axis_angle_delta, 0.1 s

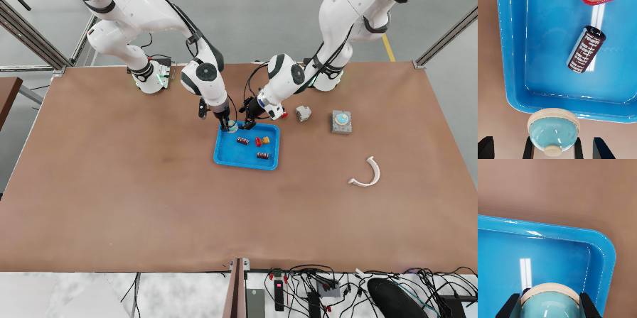R 350 -45 124, 0 12 -99, -100 -1 0, 55. L 343 22 158, 0 -56 -83, 100 2 -1, 88. Camera 816 24 948, -33 -1 -94, 0 100 -1

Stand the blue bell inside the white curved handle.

right position: -0.1 -0.1 -0.1; gripper: 1.5
left position: 0.5 -2.4 -2.2; rotation: -0.96 -0.26 -0.08 0.9
